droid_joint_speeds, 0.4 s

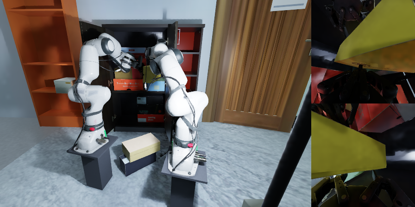R joints 50 42 -42 -60 32 136 -81, 815 70 768, 64 24 -73, 76 -4 65, 80. L joints 17 17 -21 -98 -66 150 148, 791 198 736, 66 -57 -49, -65 -11 -75, 1. Camera -730 -333 921, 91 26 -33, 27 -96 1

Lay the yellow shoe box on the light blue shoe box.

[0.03, -0.11, -0.01, -0.19, 0.02, 0.07, -0.10, 0.38, 0.05, 0.00, 0.03, 0.01, 0.00, -0.07, 0.03, 1.00]
